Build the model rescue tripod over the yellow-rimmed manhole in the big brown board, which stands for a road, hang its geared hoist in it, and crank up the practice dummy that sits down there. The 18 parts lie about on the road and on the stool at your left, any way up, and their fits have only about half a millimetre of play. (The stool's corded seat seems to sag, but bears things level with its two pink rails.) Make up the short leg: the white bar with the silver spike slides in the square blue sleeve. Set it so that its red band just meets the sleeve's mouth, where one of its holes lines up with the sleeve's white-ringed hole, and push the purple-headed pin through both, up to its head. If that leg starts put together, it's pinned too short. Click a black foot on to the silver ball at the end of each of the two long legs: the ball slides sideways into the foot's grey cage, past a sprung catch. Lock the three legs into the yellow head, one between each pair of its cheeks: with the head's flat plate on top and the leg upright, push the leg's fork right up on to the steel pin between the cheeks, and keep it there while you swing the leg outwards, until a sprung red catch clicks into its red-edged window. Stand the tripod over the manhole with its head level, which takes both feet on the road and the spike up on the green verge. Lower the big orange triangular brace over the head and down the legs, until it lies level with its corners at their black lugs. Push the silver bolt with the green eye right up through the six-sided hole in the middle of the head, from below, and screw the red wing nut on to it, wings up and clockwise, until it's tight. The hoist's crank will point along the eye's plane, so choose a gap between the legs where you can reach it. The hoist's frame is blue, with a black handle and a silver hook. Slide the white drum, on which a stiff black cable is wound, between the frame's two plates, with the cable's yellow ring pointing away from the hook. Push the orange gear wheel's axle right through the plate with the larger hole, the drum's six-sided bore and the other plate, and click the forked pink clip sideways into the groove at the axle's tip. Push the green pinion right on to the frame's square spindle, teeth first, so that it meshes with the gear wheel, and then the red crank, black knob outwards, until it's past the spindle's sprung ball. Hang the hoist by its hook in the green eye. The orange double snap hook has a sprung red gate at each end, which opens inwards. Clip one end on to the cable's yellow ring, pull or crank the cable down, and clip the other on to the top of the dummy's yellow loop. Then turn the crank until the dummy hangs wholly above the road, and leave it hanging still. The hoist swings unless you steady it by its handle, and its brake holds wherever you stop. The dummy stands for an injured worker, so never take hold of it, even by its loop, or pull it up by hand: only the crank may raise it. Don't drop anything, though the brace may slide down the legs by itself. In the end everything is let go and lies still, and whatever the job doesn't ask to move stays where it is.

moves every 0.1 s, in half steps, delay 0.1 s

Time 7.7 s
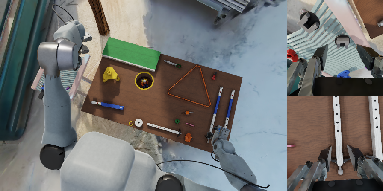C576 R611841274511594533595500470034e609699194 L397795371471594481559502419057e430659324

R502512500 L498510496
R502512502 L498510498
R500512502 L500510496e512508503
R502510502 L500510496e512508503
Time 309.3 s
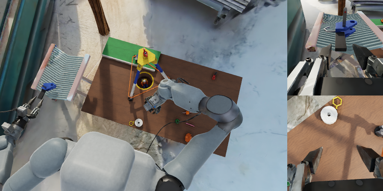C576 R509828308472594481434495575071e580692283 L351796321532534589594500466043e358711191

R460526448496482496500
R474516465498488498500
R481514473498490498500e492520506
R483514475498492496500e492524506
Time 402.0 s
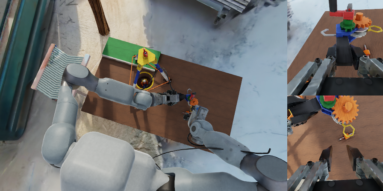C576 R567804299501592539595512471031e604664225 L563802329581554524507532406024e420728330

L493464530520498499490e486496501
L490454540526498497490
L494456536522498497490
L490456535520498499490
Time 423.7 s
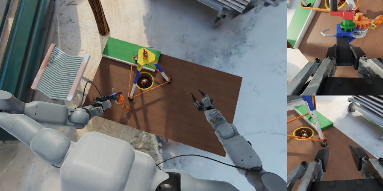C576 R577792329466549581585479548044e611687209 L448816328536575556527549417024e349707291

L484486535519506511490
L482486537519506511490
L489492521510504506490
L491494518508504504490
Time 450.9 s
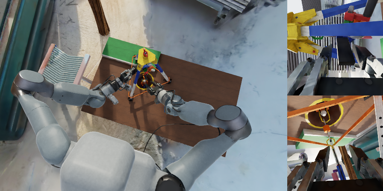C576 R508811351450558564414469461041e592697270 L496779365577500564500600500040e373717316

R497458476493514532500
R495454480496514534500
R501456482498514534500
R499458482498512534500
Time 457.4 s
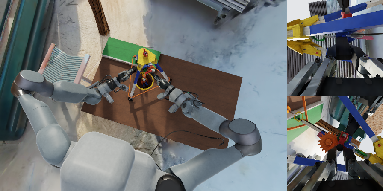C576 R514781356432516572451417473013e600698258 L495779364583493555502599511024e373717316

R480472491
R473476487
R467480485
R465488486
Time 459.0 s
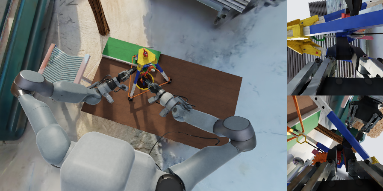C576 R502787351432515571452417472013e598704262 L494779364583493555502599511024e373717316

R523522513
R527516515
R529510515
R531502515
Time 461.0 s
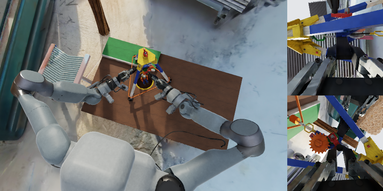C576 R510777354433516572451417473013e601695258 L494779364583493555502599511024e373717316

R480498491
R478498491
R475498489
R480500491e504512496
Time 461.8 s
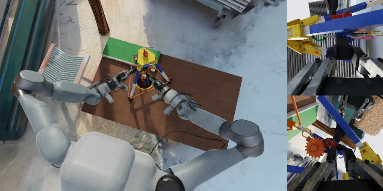C576 R507776353432516572451417472013e601696257 L494780364583493555502599511024e373717316

R494500496
R494500496
R496500498
hold
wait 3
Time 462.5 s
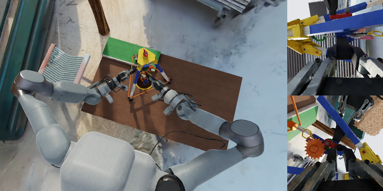C576 R507776352432516572451417472013e601696257 L494780364583493555502599511024e373717316

hold
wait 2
R490504496
R480508493
R478514493
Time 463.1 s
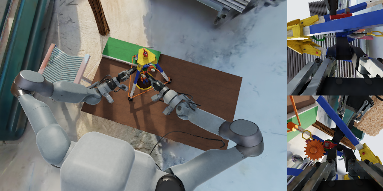C576 R504778351432516572451417472013e600697258 L494780364583493555502599511024e373717316

R482516493
R486520497
R488522497
R494524500
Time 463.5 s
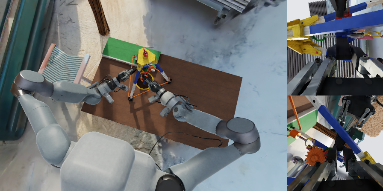C576 R502782350432516572451417472013e599700261 L494780364583493555502599511024e373717316

R496524502
R502526504
R506524504
R508522506
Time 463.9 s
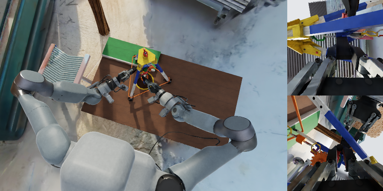C576 R502785351432516572452417472013e598703262 L494780364583493555502599511024e373717316

R510520508
R512518507
R510512506
R510510506
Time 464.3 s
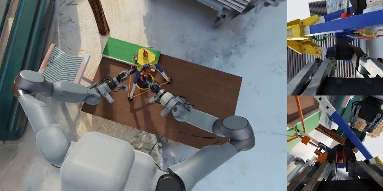C576 R503788352432515571452417472013e598705263 L494780364583493555502599511024e373717316

R514510507
R516512509
R516512509
R514508507
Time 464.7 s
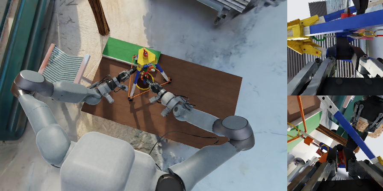C576 R504789352431515571452417471013e597705263 L494780364583493555502599511024e373717316

R510506506
R510504506
R510504506
R510504506
R508504506
R508504506
R508504504
R508504504
R508504504
R508504504
R508504504
R506502504
R504502502
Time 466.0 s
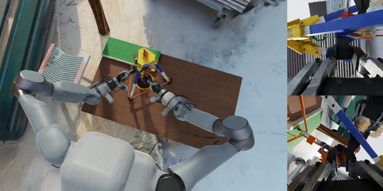C576 R505790353432516572451417472013e597706263 L494780364583493555502599511024e373717316

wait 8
R502500500500500500522
R500500500500500500522
R500500500500500500519
R496496498500498500506
R496496498
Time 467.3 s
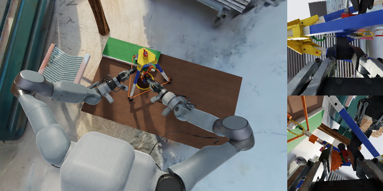C576 R506790353432516572451417473033e598706263 L494780364583493555502599511024e373717316

R496496498
R494496498
R494496498
R496496498
R496496498
R496496498
R496496498
R496496498
R496496498
R496498500
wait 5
L500500500500500500526
L500500500500500500526
L500500500500500500523
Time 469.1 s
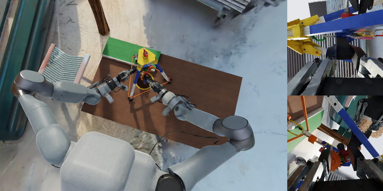C576 R505790353432516571451417472033e597705263 L494780364583493555502599511045e373717316

L500500500500500500507
hold
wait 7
R515496483 L476500499
R533492467 L452500498
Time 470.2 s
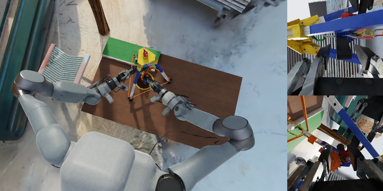C576 R506789352432516571451417472033e598705261 L494779364584492554502599511049e372716315

R540494460 L442504501
R532494465 L454502500
R525494471 L466500500
R515496483 L480500499
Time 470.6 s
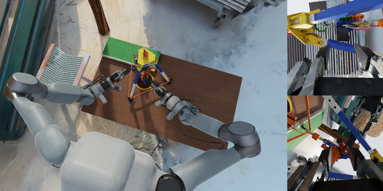C576 R512788345432516571451417472033e602702256 L484780364583493555502599511049e367714311

R511498487 L484500499
R511496485 L482498499
R515498485 L480500501
R511498487 L484500501
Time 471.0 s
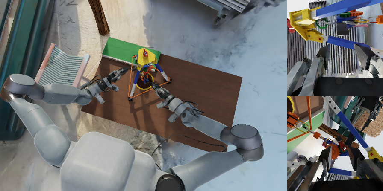C576 R515787343432516571451417472033e603701253 L480779363583493555502599511049e364713310

R510498490 L486500501
R510498490 L486500501
R510498492 L488500501
R510500492 L488500501
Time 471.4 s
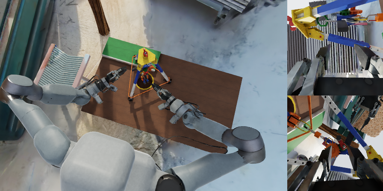C576 R516787341432516571451417472033e604701251 L478779363583493555502599511049e363713308

R508500492 L490500500e489504488
R504500494 L494502500e492504490
L496502502
hold
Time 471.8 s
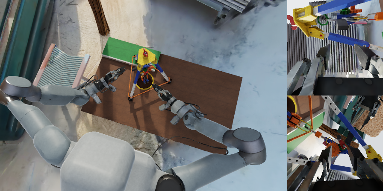C576 R517787340432516571451417472033e604700250 L477779363583492555502599511049e362713307

hold
hold
hold
hold
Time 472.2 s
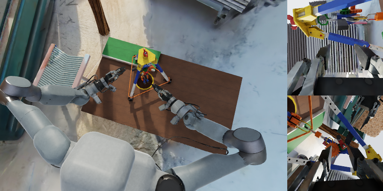C576 R517787340432516571451417472033e604700250 L477779363583492555502599511049e362713307

hold
hold
hold
hold
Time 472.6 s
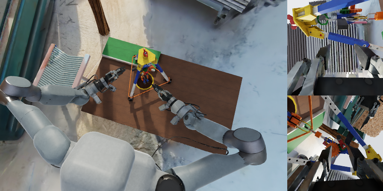C576 R517787340432516571451417472033e605700250 L477779363583493555502599511049e362713307

hold
hold
hold
hold
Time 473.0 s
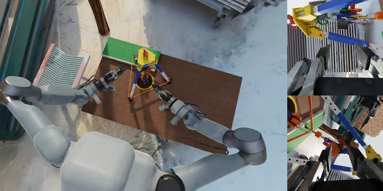C576 R517787340432516571451417472033e605700250 L477779363583493555502599511049e362713307

done
